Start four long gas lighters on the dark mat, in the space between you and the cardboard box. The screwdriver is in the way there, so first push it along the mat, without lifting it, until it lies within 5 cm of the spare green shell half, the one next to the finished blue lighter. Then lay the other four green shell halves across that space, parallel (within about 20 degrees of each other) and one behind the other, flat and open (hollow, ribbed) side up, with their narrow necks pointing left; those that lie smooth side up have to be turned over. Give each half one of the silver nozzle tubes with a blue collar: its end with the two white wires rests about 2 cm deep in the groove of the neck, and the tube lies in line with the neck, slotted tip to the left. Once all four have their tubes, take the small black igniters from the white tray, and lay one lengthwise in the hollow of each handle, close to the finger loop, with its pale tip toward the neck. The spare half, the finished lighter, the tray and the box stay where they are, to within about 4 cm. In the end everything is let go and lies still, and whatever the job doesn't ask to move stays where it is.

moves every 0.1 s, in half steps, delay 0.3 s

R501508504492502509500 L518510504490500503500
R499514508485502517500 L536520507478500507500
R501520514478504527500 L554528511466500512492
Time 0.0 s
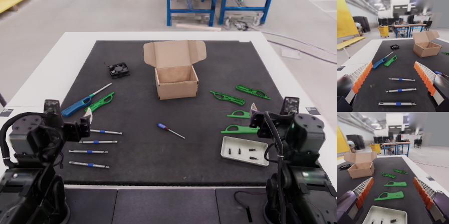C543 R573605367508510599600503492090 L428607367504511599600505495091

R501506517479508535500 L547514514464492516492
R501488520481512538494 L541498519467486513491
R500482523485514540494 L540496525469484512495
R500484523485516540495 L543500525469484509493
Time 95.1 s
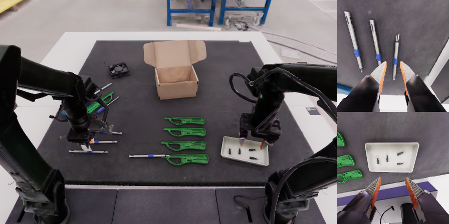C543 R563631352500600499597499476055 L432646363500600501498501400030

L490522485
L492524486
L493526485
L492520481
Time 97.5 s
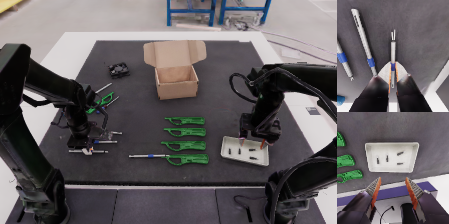C543 R563631352500600499597499476055 L431652361500600499496499400009

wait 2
L501480502
L502460503
L515438506
L527422512
L550434509
L570454501497496500492
L580472498494492499492
L581478502497490500492
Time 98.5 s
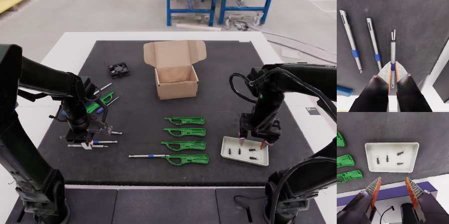C543 R563631352500600499597499476055 L434643363500600501494501400009

L582486507497488500492
L583494508496488501492
L584500510496486501492
L584502510496486501492
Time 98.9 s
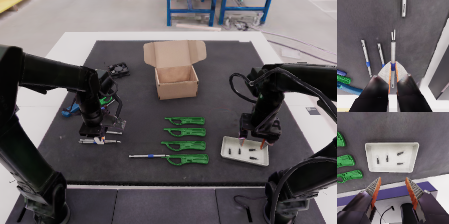C543 R563631352500600499597499476055 L447639364501600501492501400009

L584504513498486501492
L584506513498488501492
L584512513498488501492
L580516514498488501492
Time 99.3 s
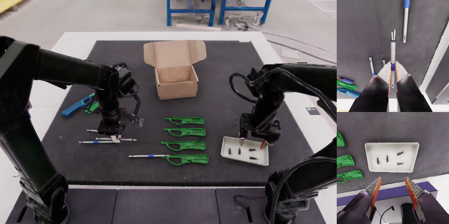C543 R563631352500600499597499476055 L460639365500600500494500400009

L557514511498488501492
L548516513498490501492
L545518515500492500492
L548522516500494500492
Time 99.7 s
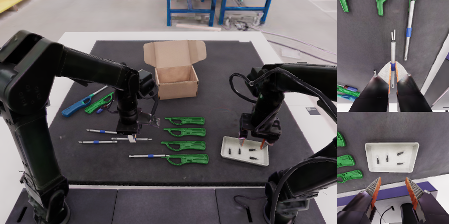C543 R563631352500600499597499476055 L471641366500600499496499400009

L544522514
L537514514
L534512517503494498492
L532514518505496496492
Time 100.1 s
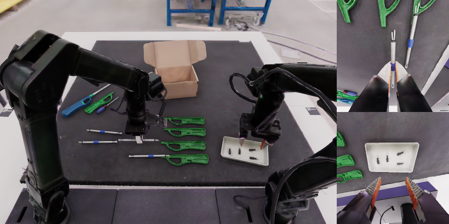C543 R563631352500600499597499476055 L476644367498600497498497400009

L534518517505496496492
L535520518
L536518520
L536516520505498496492
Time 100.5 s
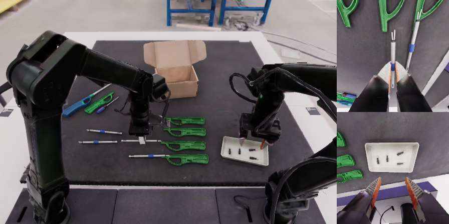C543 R563631352500600499597499476055 L477645367498600497499497400009

L532512518
L527510515
L524508514
L523506513
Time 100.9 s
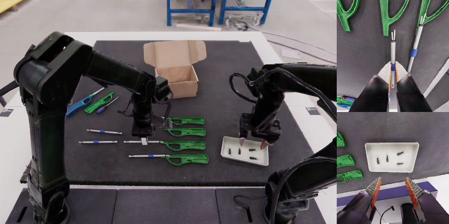C543 R563631352500600499597499476055 L479647368498600497499497400009

L523508513
L523506513
L519506511
L512504506
L505502503
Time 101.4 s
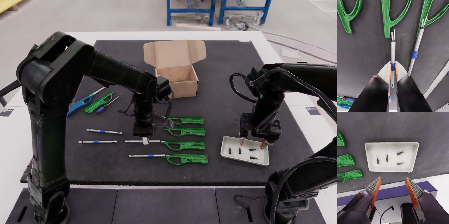C543 R563631352500600499597499476055 L480647369499600498499498400009

hold
hold
hold
hold
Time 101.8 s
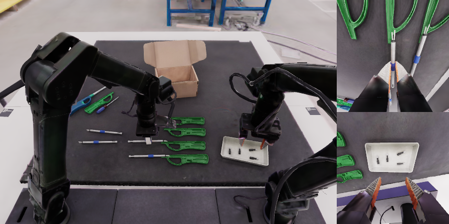C543 R563631352500600499597499476055 L482648370500600499500499400009

L504504502
L507508505
L509510505500502500492
L509510505
L509510505500504500492
L507506505
L502504503
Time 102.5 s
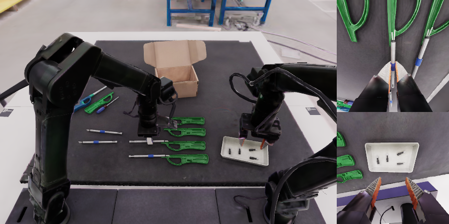C543 R563631352500600499597499476055 L483649371500600499500499400009

hold
hold
hold
L500500500500502500522
